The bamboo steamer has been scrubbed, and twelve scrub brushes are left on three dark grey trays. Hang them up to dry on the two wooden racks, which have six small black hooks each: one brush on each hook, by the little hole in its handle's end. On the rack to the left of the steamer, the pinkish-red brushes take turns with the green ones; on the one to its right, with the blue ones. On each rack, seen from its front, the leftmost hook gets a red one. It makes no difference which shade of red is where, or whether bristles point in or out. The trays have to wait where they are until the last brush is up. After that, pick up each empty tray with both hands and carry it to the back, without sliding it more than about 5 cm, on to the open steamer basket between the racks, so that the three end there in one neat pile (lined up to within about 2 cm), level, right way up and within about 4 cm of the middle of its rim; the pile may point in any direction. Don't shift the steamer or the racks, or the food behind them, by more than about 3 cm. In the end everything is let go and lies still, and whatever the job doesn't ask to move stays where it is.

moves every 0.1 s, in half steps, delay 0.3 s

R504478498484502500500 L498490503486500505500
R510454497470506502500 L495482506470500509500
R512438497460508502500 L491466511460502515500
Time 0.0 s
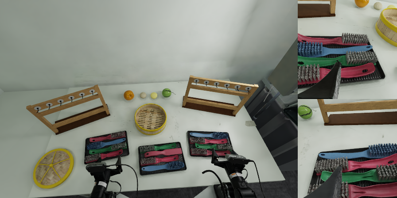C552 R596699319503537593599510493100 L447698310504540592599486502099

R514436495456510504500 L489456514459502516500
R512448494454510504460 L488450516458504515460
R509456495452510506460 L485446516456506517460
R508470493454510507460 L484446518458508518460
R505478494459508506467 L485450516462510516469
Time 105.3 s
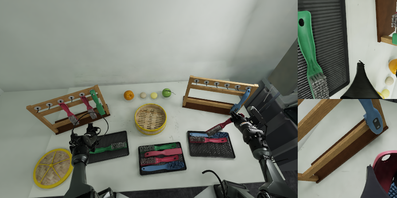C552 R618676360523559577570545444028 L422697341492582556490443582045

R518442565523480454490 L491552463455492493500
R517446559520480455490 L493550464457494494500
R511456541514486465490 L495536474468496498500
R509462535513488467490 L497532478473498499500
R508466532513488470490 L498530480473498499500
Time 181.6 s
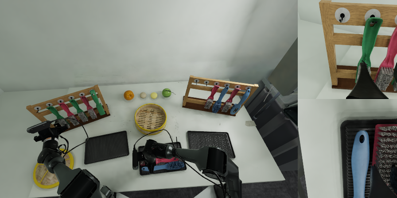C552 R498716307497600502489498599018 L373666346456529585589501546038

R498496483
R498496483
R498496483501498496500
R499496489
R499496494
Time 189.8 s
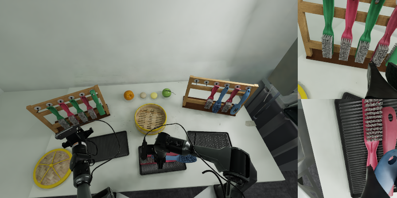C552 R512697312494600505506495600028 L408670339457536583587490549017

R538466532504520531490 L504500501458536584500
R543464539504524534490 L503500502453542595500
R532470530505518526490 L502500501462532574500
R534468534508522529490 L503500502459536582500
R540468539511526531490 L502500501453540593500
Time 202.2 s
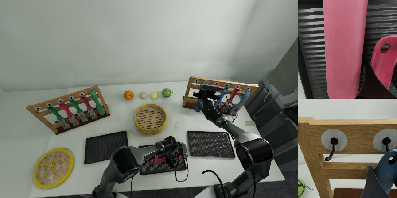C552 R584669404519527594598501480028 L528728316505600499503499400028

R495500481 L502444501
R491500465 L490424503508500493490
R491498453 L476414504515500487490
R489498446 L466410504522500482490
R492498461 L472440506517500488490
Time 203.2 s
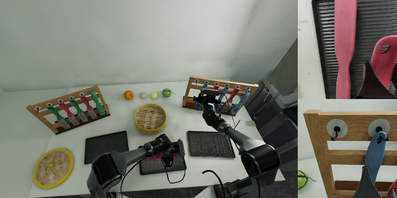C552 R581668395517528595598501483039 L520709315514599509503508400028

R485508470493482499500 L442460513520492488490
R481508465491480498500 L428456515524490486490
R485506473494484498500 L448466515520490488490
R484508472493484499508 L448468515520490488490
R482510468493482499508 L439466516522488484490
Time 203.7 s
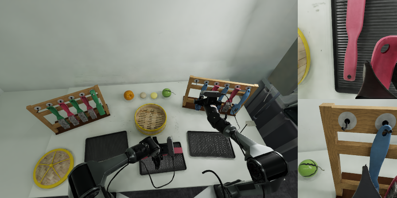C552 R579668391504531595600500495039 L507700316521595521509520402028

R477512462491480498500 L426462516525486484490
R471514459490478497500 L421460517530484485490
R468514457490476497500 L421462517532482485490
R472514461490478497500 L429466516530484485490
R469516458488478499500 L428466517530482485490
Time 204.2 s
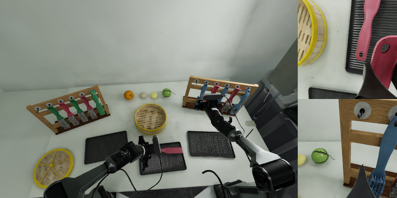C552 R575669385493536593600499508046 L494694318527589536520532407028

R466516456488476496500 L425466518531480486490
R471516462490480497500 L438472515529484489490
R465518460488478496500 L438472515530482491490
R460520456488476496500 L429468516532478492490
R466516463490478497500 L443472514528482494490
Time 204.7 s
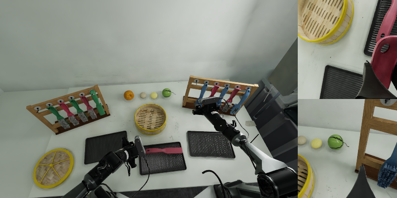C552 R569671377480543588597497524046 L478689320528578556537545419028

R461518459488476496500 L439472513529480495490
R456518456488474496500 L432470515531476496490
R464516462491480495500 L443474514527480498490
R460518461489478494500 L440472514527478501490
R456520458487476490500 L432470515529474502490
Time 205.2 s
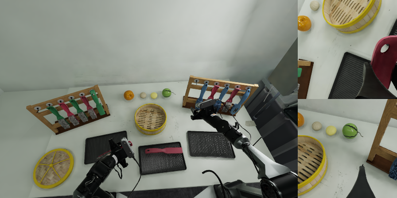C552 R562674371469550581592497538046 L464685322521566572551556435028

R464516464489480494500 L445474512523478503490
R464512464489480494500 L443474511520476503490
R465508467491480495500 L441474510520476503490
R463506469492480494500 L439474510520476503490
R468504473494482495500 L449476511518480506490
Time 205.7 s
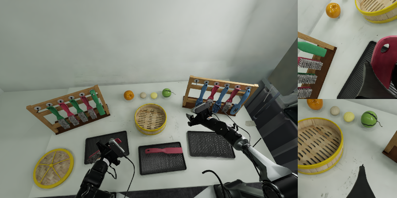C552 R555678364461558571586496551046 L452681324507555583560565453028

R473504476495486496500 L460478509515486507490
R476504482494488498500 L468482508512488504490
R480502484496490499500 L474484507510490503490
R483502486497492498500 L479484507510492503490
R484504488497492498500 L482486506509494502490
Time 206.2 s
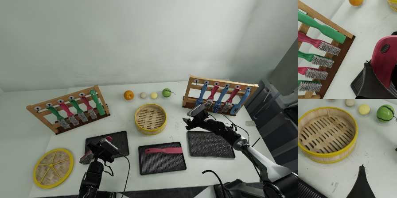C552 R550679359456563564579495561046 L441678326491548587564570468028

R486504489497494498500 L485486506508494503490
R486504489496494499500 L485488506508494503490
R485506490496494499500 L485488506506494502490
R488506493497494500500 L489490507506496502490
R489506494 L495492506
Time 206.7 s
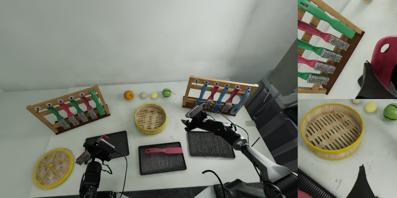C552 R548680358454565561577494564046 L436677326485545588565572474028

R491504495 L498492506
R492504497 L501492506
R492504497 L501494506
R492504497 L502494504
R492504497 L502494504
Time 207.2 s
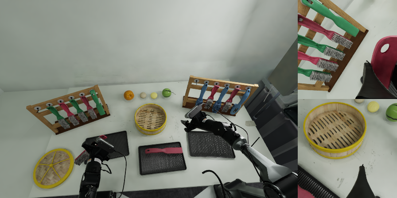C552 R548680357454565560576494565046 L435676326483544588565572477028

R495502496 L502496501
hold
hold
hold
R489508489495494496500 L471494505502488504490
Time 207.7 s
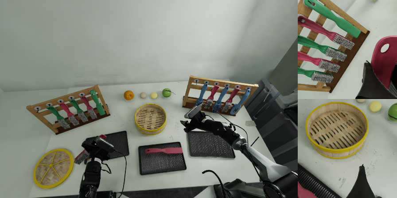C552 R547680357453565559575495566046 L435676327483543589565573477028

R474512477492486491500 L440488509504476508490
R471514475492484491500 L430484509505472509490
R473514476492484491500 L424480509505472509490
R474514477492484491500 L419476513504474511490
R472514478491482488500 L413472513504472511490
R483508486495488491500 L440478509503482510490
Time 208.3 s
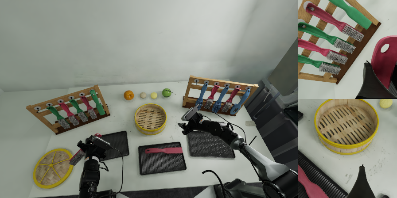C552 R542682353451570552569495572046 L425675328470541586564576486028

R484510485495488491500 L439478510503484510490
R481510482495488491500 L429478513503482510490
R474512477493484489500 L415474515501480511490
R483510486493488492500 L439478510500486510490
R483510486495488491500 L437478509500490510490
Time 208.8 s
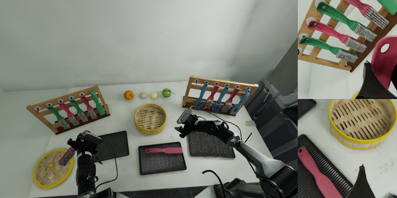C552 R537685348450575542560496580046 L411672330454538580561579497028

R480512484495488491500 L427480512501490511490
R473512479494484488500 L415478515500488513490
R484510485495490491500 L437478512500492510490
R479514481494486488500 L465484506528480471490
R470518477494482485500 L487486500556468435490
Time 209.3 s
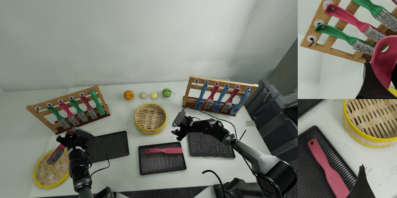C552 R532687344450580533551496586046 L395670333444536575557582503028

R461522469492476481500 L493490499577456405490
R460524466490474480500 L494492498583452394490
R460526466492474478500 L496494499585452391490
R460526466492474478500 L497494498585454391490
R462526470493478479500 L468490505558468429490
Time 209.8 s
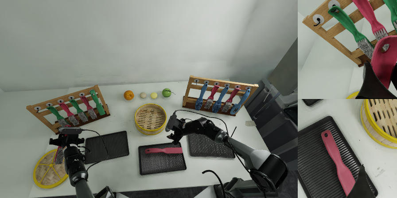C552 R524691339455587521537497593046 L392670334442535574579547540028

R467524474495480481500 L440486512531482466490
R475520480496484482500 L431482514512492494490
R475520480498484483500 L427478519505500507490
R473522479498484483500 L422476522504504511490
R476520482498486483500 L428478520504504511490
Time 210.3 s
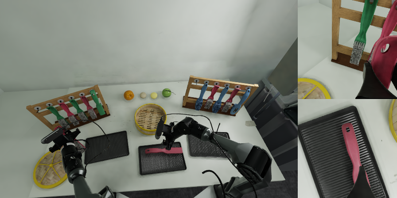C552 R515696332464593509520499598046 L384669335440534573575491566028

R475522480498486483500 L427478522504508511490
R473524479499484482500 L425478525506510512490
R476524482499486482500 L432478525506512512490
R478526483499486482500 L441482527506516512490
R478526486501488483500 L449482526507518511490
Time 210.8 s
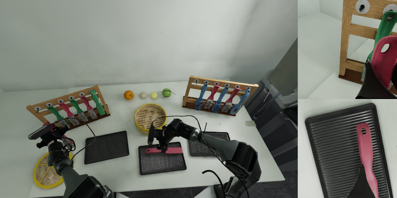C552 R509701327474596502508500600046 L369667341442529576579495562028

R480524487501490483500 L456482524505520509490
R486518492501492486500 L468484518504514508490
R494518495501494488500 L479486511504512508490
R497518498501496488500 L485486506503510505490
R497518500501498488500 L488486503503510505490
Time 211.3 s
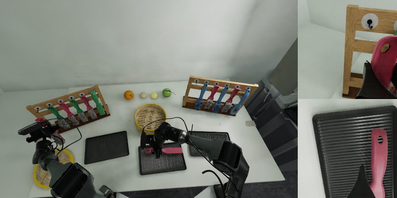C552 R503707323484599499497500600046 L359666347451524584586498550028

R497516500501498488500 L489486504503508505490
R500514500502498491500 L490488503503508505490
R500514500502498491500 L489488501503506505490
R499512502502498491500 L489488501502506507490
R499508502502498491500 L488488499502504504490
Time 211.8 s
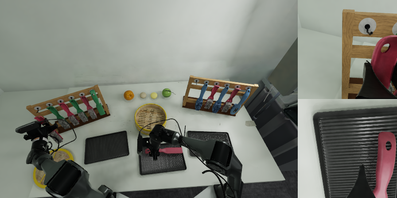C552 R502711322491600498494501600046 L358666349458521588590499543028

R502504504 L490488497
R505500504 L491488495
R503498505 L491488495
R503498505 L491488495
R503498505 L491488495
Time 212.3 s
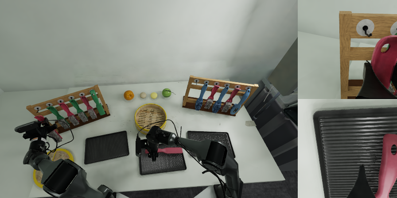C552 R501713321495600498492502600046 L358666350462520590592500538028

R505498504 L491490495
R503498502 L492492497
L497494498
hold
hold
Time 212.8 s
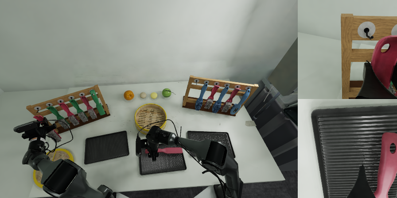C552 R501713322496600499492501600046 L357665350462520590592500539028

hold
L493498502
L488498506
L488498506
L488504509
L489506511
L491506511
L492508514
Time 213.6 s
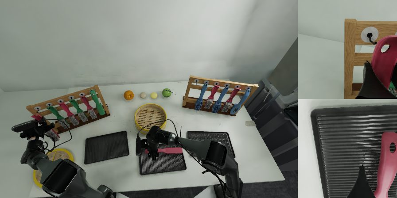C552 R501713322496600499493501600046 L355664350461519590592501540028

L494510518
L498508516
L499506512
L499504507
L501504506
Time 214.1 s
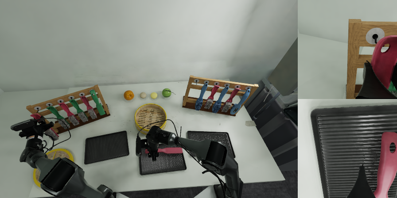C552 R501713322496600499493501600046 L353665352460519590592500540028

L501504506
L501506506
L500504503
hold
hold
hold
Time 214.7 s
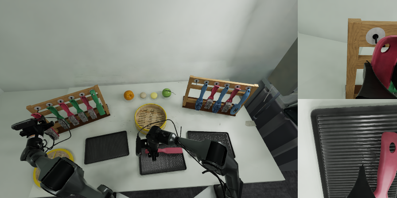C552 R501713322496600499493501600046 L353665353461519590592500540028

R501502506500502503500 L502502501
R504504511
R505506514502504504500
R503506512502504504500
R500506516502504507500 L502504501
R499504517502504507500 L502506501
R498504516502504504500 L503506500
R498506516502504504500 L503506500
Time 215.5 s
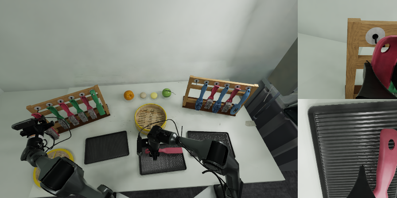C552 R503713323495600499494501600046 L353665353461519590592500540028

R498506516501504506500 L503506500
R499508514501504506500 L503506500
R499510512501504506500 L502504501
R497512510502504507500 L502500501
R497512510502504507500 L499498502
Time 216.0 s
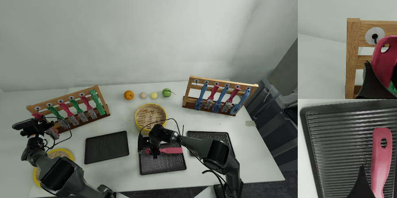C552 R504714326493600500497499600046 L353665353461519590592500540028

R496512512502504507500
R495514509501504506500 L498498506
R492516507 L495498509
R491518505 L495496513
R492522504497502500500 L493498515
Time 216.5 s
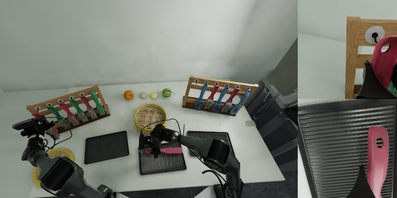C552 R504716327491600502499498600046 L353666353461520590592500540028

R494526501 L493500515
R494522501 L493498512
R493520502498502499500 L491500511
R493522502497502498500 L491502511
R493520502 L493502509
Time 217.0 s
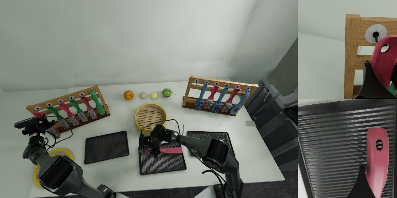C552 R504718328492600502499498600046 L353667356461520590592499540028

R494518501 L493502509
R496518502 L493502509
R494518501 L494502508
R494522501497500498500 L495500506
R496524502 L496498505
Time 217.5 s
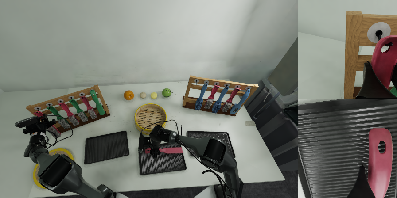C552 R504720328493600501499499600046 L352669358461520590592499540028

R498520499 L496498502
R498514496498498496500
R498510496498498496466
R498510499498500499466
R498508499498500499479
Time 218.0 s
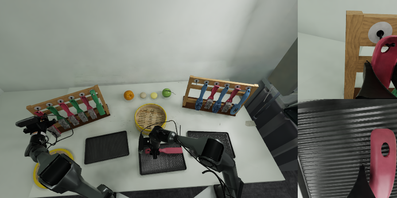C552 R504722328494600500499500600046 L352669358461520590592499540028

R498508499498500499485
R498508499498500499485
R500508500498500499485
R500508500
R500506500
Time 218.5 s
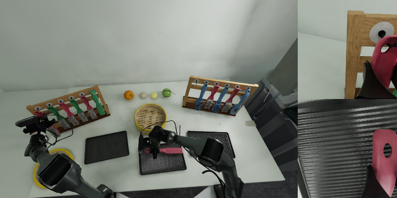C552 R504723328495600500499500600028 L351669359461520590592500540028

R500506500
R501506498
R501506498
R501504498
R500504500
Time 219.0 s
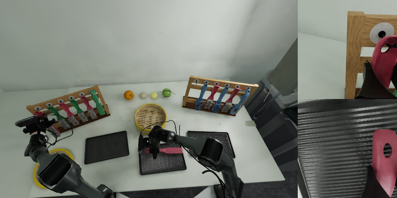C552 R504723328495600499499501600028 L351669359461520590592500540027

R500504500
R500500500
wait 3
R500490500 L500500500500500500514
R500482500 L500500500500500500512
R500462500 L505500491500500500507
R499442502 L509500482
R505418509506506515490 L518502464
R513400515509512530490 L525502446
R510412516509512530490 L521502453
